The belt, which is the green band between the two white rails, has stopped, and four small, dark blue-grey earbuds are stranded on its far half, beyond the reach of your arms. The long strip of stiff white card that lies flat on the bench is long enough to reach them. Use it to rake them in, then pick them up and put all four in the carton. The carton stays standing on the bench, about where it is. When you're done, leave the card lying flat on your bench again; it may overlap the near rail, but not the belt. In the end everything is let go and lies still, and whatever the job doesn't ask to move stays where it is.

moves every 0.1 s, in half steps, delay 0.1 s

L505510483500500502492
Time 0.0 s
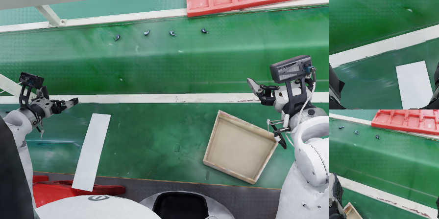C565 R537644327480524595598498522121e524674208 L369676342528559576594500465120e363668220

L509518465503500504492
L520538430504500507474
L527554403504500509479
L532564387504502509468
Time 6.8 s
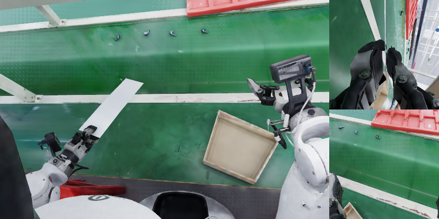C565 R537644327480524595598498522121e524674208 L400682312536542584516409538001e371655180

L556456584495512503500
L554456585496512503500
L540468565498510502500
L528476545500506502500e510520569
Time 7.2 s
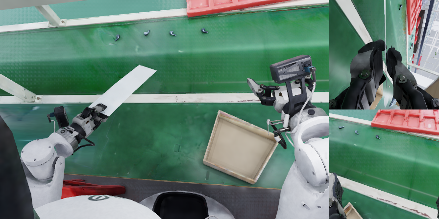C565 R537644327480524595598498522121e524674208 L411675327541547578521412542001e369666202

L513490522e511510533
L506492509
hold
hold
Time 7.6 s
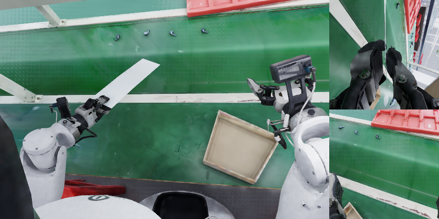C565 R537644327480524595598498522121e524674208 L413673331542547577523412541001e370669209

hold
L513496512498500500500
L526494525496500503500
L556486552495502503500
L580482569495502503500
L597472584495502503500
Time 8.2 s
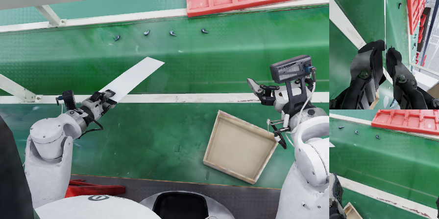C565 R537644327480524595598498522121e524674208 L420672338541551575525414545001e376670219

L565480550494500501500e656492554
L536488525493500497500e595490527
L516492509
L495500503
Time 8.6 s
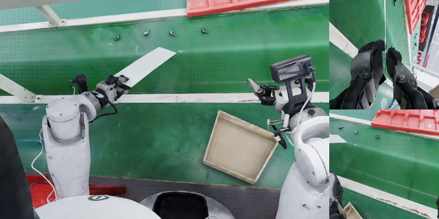C565 R537644327480524595598498522121e524674208 L431669346542554574526416547001e397670229

hold
hold
L500498502e500500500
L507492507504500499500e497500505
L517486511508504498500e488502511
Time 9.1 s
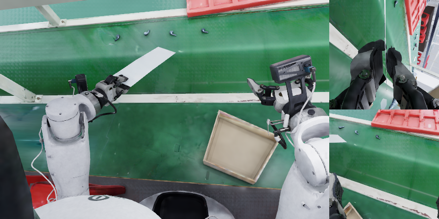C565 R537644327480524595598498522121e524674208 L430669346541554574526416547001e397670229

L526482515510506500500e477502517
L531478520510506500500e470500524
L537474521512508500500e468500531
L537474521512508500500e462498532
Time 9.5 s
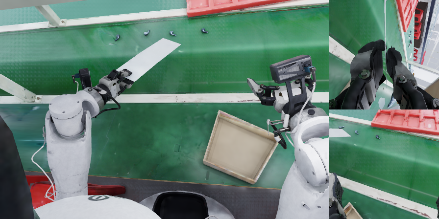C565 R537644327480524595598498522121e524674208 L435666349544548575525413541001e393670232

L537480521510508498500e458496535
L535484519508508498500e455494538
L528492519506506501500e453490538
L522498520504502501500e453488538
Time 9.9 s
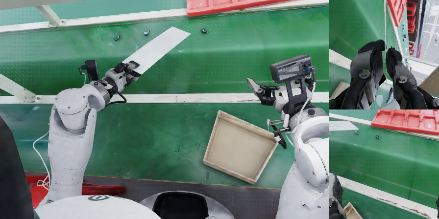C565 R537644327480524595598498522121e524674208 L442661353550542576525409534001e385669239

L516508519e453486538
L508514519498500500500e452484536
L500522518496498501500e454482534
L489526518495494503500e455480532
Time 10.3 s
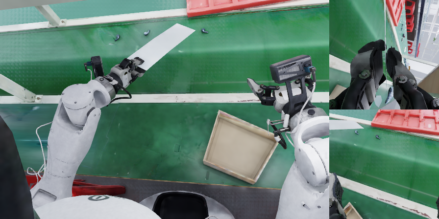C565 R537644327480524595598498522121e524674208 L446662357551541576524409534001e375666247

L483532518493492506500e459480529
L479530517493492506500e464480526
L477530515493492506500e469482521
L478526513495494505500e475484515
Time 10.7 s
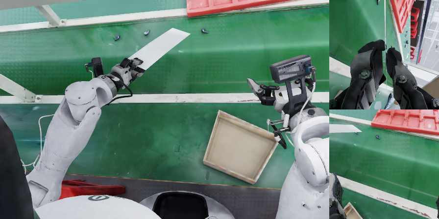C565 R537644327480524595598498522121e524674208 L443667360546546576523411539001e368663252

L481520508496494503500e482488512
L487512505e489492506
L495504503e497496505
hold
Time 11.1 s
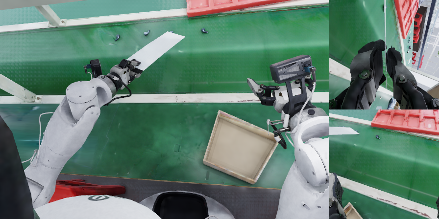C565 R537644327480524595598498522121e524674208 L440671362542549576523413543001e364661254

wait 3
L519496512496500503500
L538490525493500506500
L580472551489502506500
L607464572483500508500e602438608
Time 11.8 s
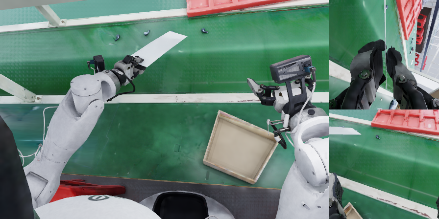C565 R537644327480524595598498522121e524674208 L444671366541553574526415547001e370658261

L623456583483500508500e616408617
L618456588486502513500
L606484578486502511500
L592506569487500509500
